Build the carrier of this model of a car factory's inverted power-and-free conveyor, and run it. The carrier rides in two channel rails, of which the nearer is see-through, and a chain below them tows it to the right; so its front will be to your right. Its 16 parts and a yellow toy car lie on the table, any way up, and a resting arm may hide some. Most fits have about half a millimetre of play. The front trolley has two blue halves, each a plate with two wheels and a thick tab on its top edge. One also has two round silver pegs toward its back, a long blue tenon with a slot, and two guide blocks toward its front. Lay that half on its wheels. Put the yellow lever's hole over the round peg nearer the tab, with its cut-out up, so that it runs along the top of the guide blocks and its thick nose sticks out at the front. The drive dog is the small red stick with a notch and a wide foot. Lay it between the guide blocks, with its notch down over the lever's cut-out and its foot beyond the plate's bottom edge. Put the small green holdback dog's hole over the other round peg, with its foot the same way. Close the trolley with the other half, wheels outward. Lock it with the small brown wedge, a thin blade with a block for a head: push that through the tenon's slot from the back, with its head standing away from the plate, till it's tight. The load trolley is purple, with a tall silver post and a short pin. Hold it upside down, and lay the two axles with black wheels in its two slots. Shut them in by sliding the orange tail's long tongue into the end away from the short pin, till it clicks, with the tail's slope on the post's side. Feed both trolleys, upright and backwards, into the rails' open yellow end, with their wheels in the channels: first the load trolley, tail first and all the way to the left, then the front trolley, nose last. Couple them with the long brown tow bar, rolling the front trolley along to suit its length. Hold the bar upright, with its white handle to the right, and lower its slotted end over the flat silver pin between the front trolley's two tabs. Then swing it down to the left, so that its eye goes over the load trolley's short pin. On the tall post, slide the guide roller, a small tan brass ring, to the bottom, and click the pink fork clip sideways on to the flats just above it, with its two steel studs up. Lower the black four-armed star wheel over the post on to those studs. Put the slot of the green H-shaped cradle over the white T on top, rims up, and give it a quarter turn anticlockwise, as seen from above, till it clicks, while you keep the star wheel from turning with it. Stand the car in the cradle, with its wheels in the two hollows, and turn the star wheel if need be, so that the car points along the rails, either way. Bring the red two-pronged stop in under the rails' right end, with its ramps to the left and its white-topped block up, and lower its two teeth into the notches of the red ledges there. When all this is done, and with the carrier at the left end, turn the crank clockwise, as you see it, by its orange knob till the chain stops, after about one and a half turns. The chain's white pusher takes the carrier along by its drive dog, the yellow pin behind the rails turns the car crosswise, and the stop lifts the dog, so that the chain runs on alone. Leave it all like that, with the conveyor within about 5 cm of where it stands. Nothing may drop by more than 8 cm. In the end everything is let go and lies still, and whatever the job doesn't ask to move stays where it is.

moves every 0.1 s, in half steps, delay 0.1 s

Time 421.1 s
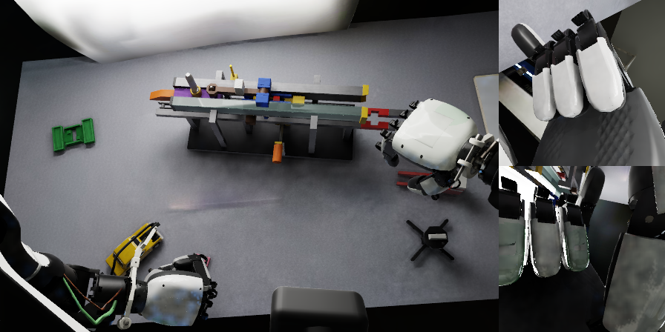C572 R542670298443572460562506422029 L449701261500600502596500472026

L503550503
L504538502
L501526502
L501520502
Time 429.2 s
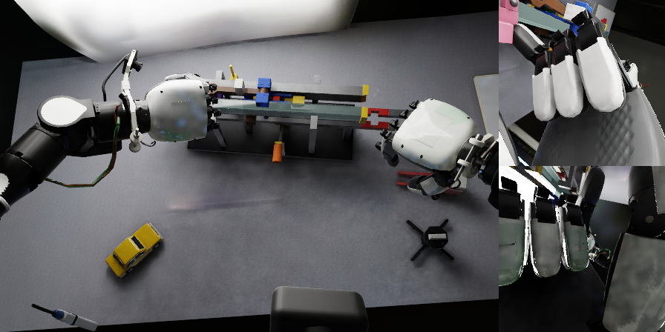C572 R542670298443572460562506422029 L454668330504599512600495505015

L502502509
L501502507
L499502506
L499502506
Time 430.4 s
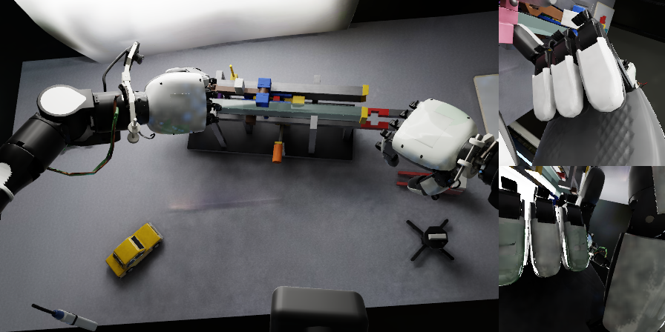C572 R542670298443572460562506422029 L454668333506599511600494502015

L500498510
L501498504
hold
hold
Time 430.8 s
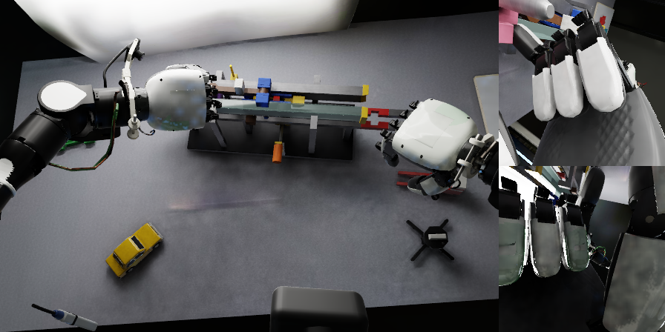C572 R542670298443572460562506422029 L454668334506599511600494501015

hold
L501498502500500500520
L501498502500500500520
L500498500500500500516
L499500498499500498510
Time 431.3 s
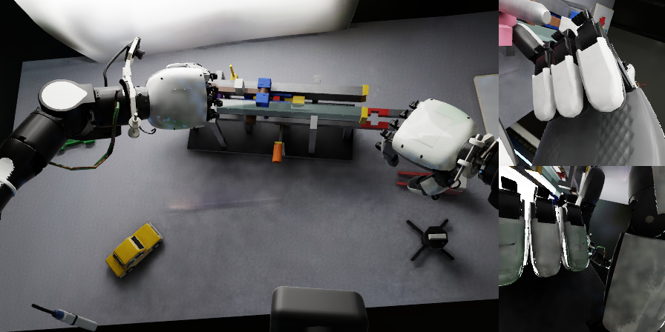C572 R542670298443572460562506422029 L454668335506599511600494502022

L500500497499500498507
L497500497500500500505
L499502496498500501505
L500502497498500501505
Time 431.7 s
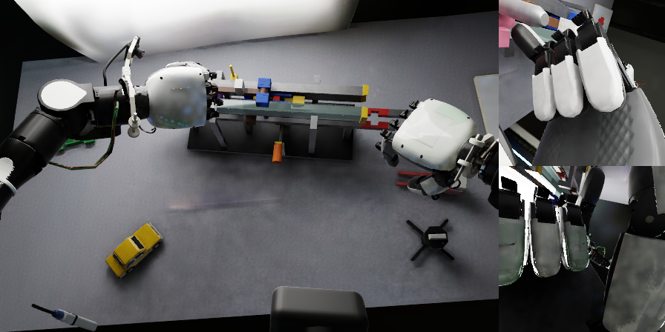C572 R542670298443572460562506422029 L454668335506599512600494502025

L497490490
L498480481
L497460464
L497446448
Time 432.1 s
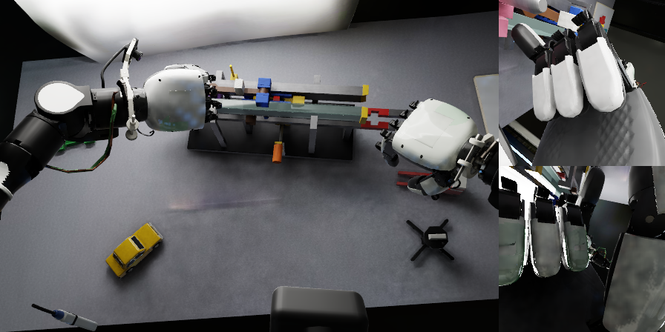C572 R542670298443572460562506422030 L454665332505599510600495502026

L498460463
L499482486
hold
hold
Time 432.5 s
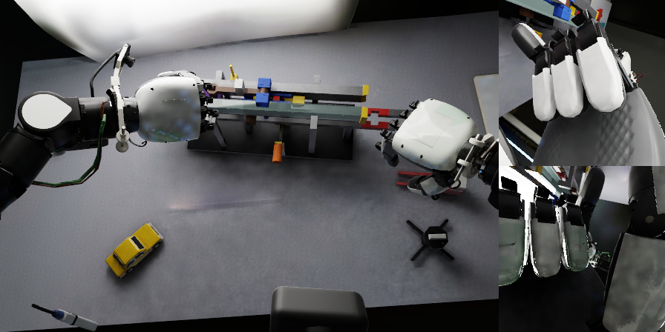C572 R542670298443572460562506422030 L454660327506599511600494501026

hold
R511510488496494501500
R522522477493490501500
R537538463489486499524
R545550453486484499524
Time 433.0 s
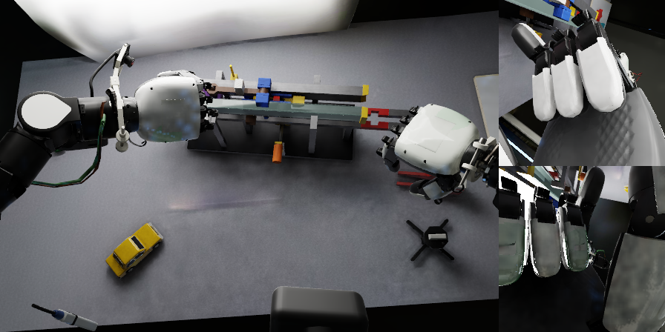C572 R544673295444569454567505426034 L454660327506599511600494502026

R538540461489488499520
R541542462489492499512
R541546456489492499508
R532538463490492498506
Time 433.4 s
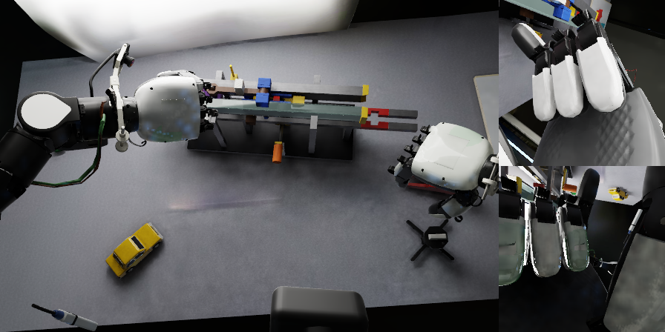C572 R552680289446566448571503430048 L454660327506599511600494502026

R532536463492496496506
R529530469496498501505
R532532463492498499505
R521524472493498498500
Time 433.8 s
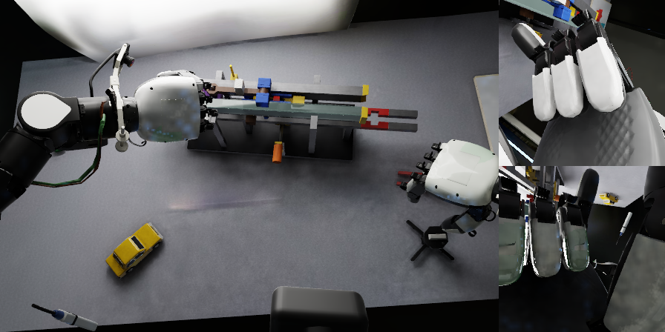C572 R557685283448565445573500431049 L454660327506599511600494502026

R515520480
R515516483498502501500
R515518480
R513516481
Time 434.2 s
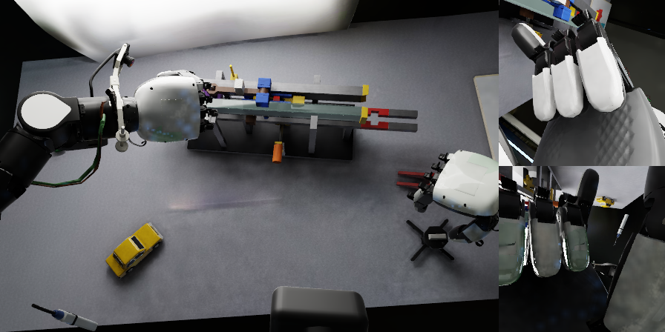C572 R560688281447564445572500431050 L454660327506599511600494502026

R510514484
R508512488500502500500
R510510490
R509510485
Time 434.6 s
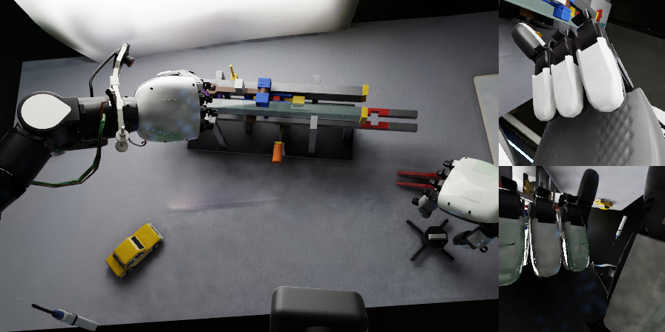C572 R562690279447565445571500430050 L454660327506599511600494502026

R507510487
R505506493
R503504497
R500502500
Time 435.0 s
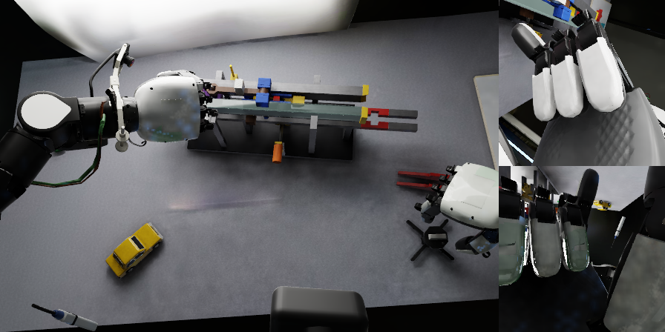C572 R562691277447564445572500430050 L454660327506599511600494502026

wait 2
R496524498
R493546495
R491550492
R490540490
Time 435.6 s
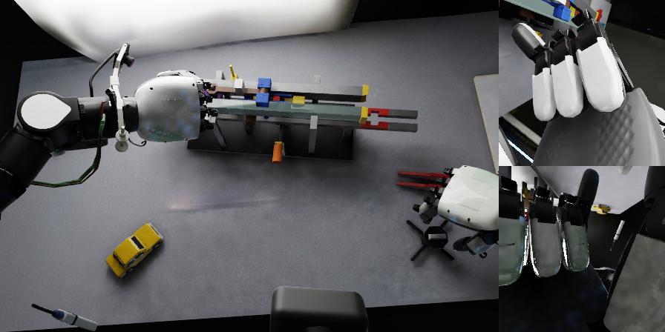C572 R562697277447565445572499430050 L454660327506599511600494502026

R492528494
R495520497
R496512498500502500460
R499506498500502500460
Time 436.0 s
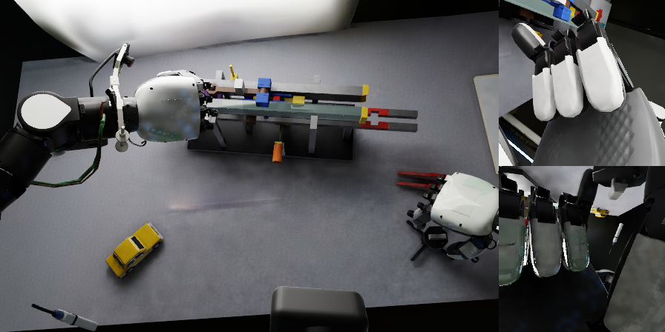C572 R561701276447564445571499430042 L454660327506599511600494502026

R499502498500502500460
R499500498500500500465
R500500500500500500465
R500500500500500500465
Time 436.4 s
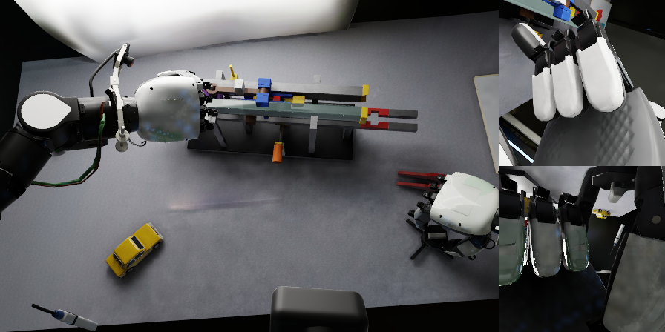C572 R561701277446565446571500429038 L454660327506599511600494502026

R499486498
R495472497498498501490
R497450497
R506436501
R507452505
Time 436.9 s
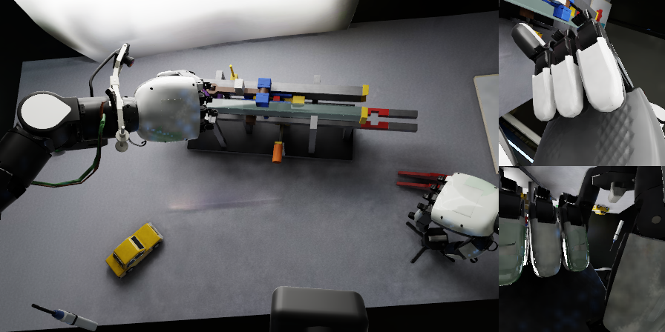C572 R560694275446563445571500430038 L454660327506599511600494502026

R507476505
R504494502
hold
hold
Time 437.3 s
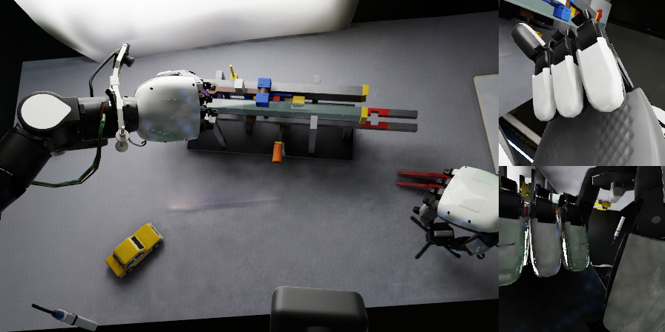C572 R561691276446564445571500430038 L454660327506599511600494502026

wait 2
L486506496495494491500
L474512493492486484500
L464520488489478483500
L463518486489476486500
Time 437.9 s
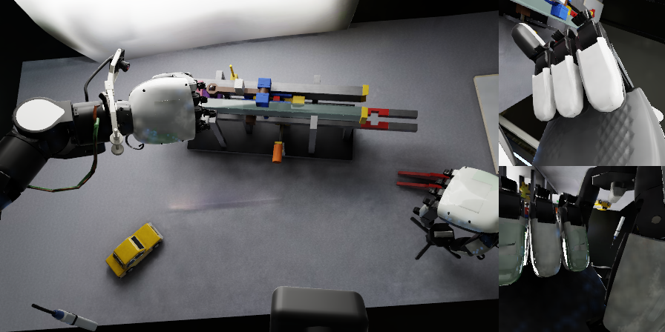C572 R561691276446564445571500430038 L451661326514599509598485509026

R480480511505500506490 L466518484487474487500
R461462524512500511490 L469516484490474488500
R448450537517502517490 L475516485491476492500
R447448543518504519490 L479514486492478496500
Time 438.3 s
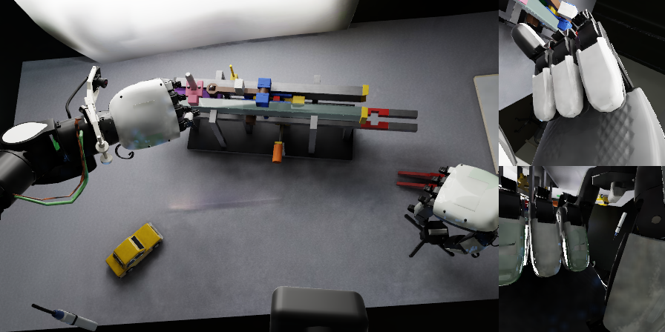C572 R556687278443563448571507430038 L445664324521598507594478527026

R446448541518504519490 L483510488495480497500
R464464529513502513490 L488508492496488498500
R462466529510504510490 L487508490496486498507
R452462534511508507490 L485508491497480497507
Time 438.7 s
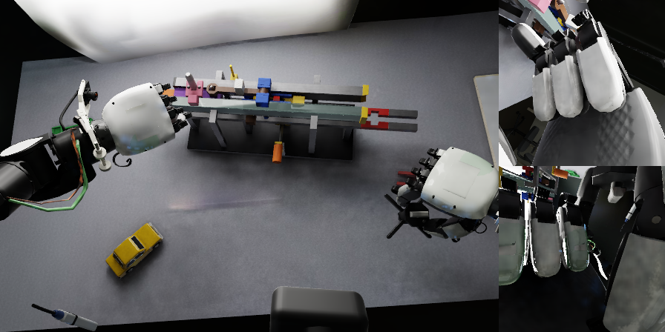C572 R548680284437562454569518430038 L442665323522597508590477538027

R441452538513512510490 L483512488495478497507
R456460528510508510490 L490508490496486498506
R455462527506506511490 L490508490497484500505
R450462533506506511490 L487508490499478498500
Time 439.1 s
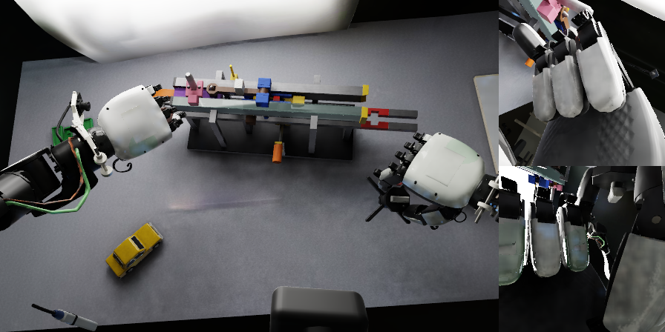C572 R539674289431561461564525427038 L439667322522597509584476549029

R438454538509508514490 L484510487496476498500
R452464526507506512490 L491508489496484498500
R449466526506502511490 L491508492497482497500
R446464531503502510490 L487508493499478498500
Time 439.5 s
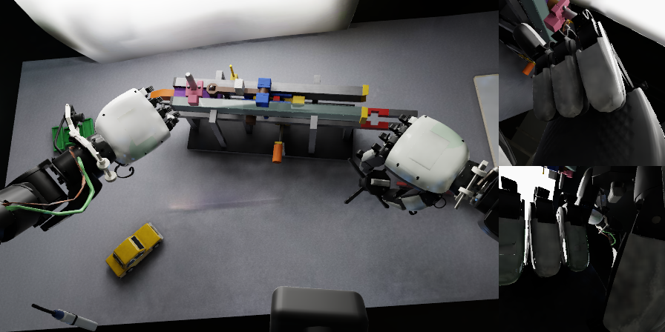C572 R531668295426558466559530425038 L436668321522597511575476561029

R436456539506502513490 L486510489496474498500
R450466528506502511490 L492508491496484498500
R449468529502500509490 L491508489496484498500
R444468535501498507490 L485508491499478498500
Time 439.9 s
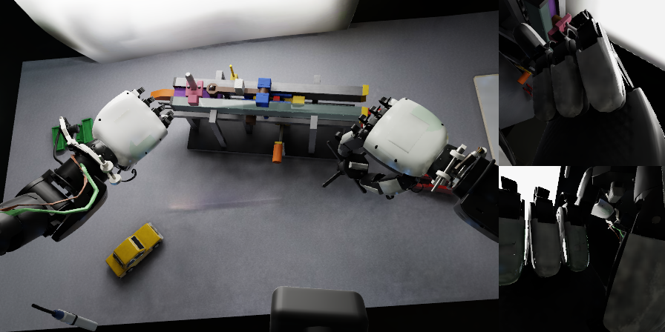C572 R522662300423555468556534425038 L434669319522597513566476571029

R434460543502498509490 L487510490497474497500
R451468532504498507490 L494508492497482497500
R449470529501496504490 L495508491497484497500
R443470534498496501490 L492510491497480497500
